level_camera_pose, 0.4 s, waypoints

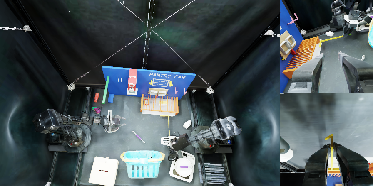R 271 1203 247, 4 91 42, -100 3 4, 4. L -55 1061 313, 100 5 0, -1 27 -96, 25. Camera 1244, 4 89 45, 100 -5 0
R568801312504591542400503504004 L486765328600505500499527404025

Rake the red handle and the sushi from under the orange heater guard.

R569803312506592540401503510000 L486765328600505500499527404026
